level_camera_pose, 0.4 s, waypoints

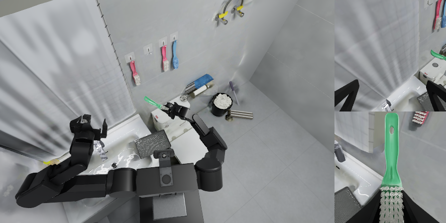R -44 1027 600, -83 34 45, 40 -21 89, 29. L -351 702 352, -9 36 93, 96 28 -2, 99. Camera 1383, -2 87 49, 100 2 0
R489757400417534545540479589029 L412676338491536593596528498099

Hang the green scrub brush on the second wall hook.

R495724416431498572572488569016
